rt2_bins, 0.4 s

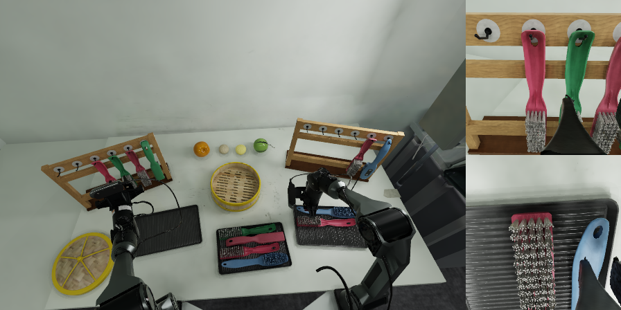R 330 -230 52, 4 -6 -100, 99 -14 4, 18. L 371 457 252, 91 38 -17, 38 -92 -3, 39. Camera -71 74 926, 62 -2 -79, -6 -100 -2

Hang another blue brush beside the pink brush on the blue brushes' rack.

0 128 128 128 128 128 128 206 128 128 128 128 128 128 155
